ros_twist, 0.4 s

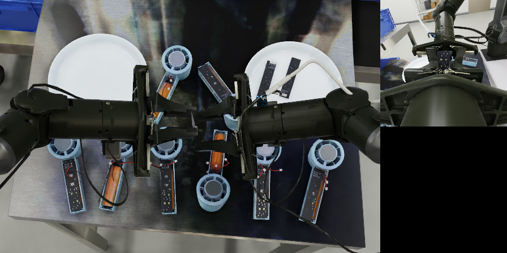R 232 -13 161, 0 94 -34, 98 7 19, 35. L 230 12 207, 8 -96 -28, -98 -3 -18, 19. Camera -20 13 859, 35 -1 -94, 0 -100 1

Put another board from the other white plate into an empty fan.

right_twist: {linear: {x: 0.105, y: -0.092, z: -0.073}, angular: {x: -0.94, y: -0.77, z: 0.48}}
right_gripper: {position: 0.036}
left_twist: {linear: {x: 0.034, y: 0.031, z: -0.081}, angular: {x: 0.77, y: -0.87, z: -0.37}}
left_gripper: {position: 0.015}
